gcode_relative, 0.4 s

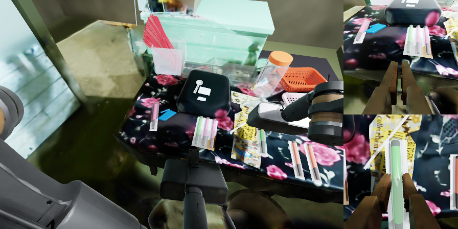R 654 -310 99, 38 -10 -92, -27 -96 0, 12. L 560 -64 90, 84 -8 -53, -10 -99 0, 3. Base. Head 0 52. Camera 341 -4 545, 64 0 -77, 0 -100 0

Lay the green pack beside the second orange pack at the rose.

T1 G91 G1 X-33.7 Y-113.0 Z-11.5 A-0.2 B-0.3 C0.5 S5.2
T2 G91 G1 X1.0 Y-0.5 Z1.9 A-0.2 B-0.2 C0.0 S3.1
